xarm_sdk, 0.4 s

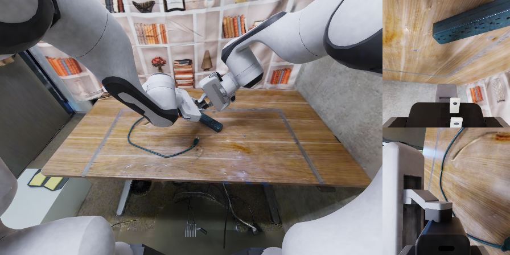R 568 -28 205, -31 79 -52, 21 -48 -85, 29. L 560 -10 200, 35 -85 -39, 93 38 0, 53. Camera 15 4 628, 69 3 -73, 3 -100 -2
right.set_servo_cartesian([568.3, -27.5, 204.8, -121.5, -0.8, 22.0])
right.set_gripper_position(320)
left.set_servo_cartesian([560.5, -9.7, 200.0, -179.4, 66.9, 112.7])
left.set_gripper_position(573)

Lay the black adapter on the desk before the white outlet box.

right.set_servo_cartesian([569.4, -29.3, 207.2, -121.8, -0.1, 22.0])
right.set_gripper_position(525)
left.set_servo_cartesian([560.3, -9.5, 200.0, -179.4, 66.9, 112.7])
left.set_gripper_position(133)
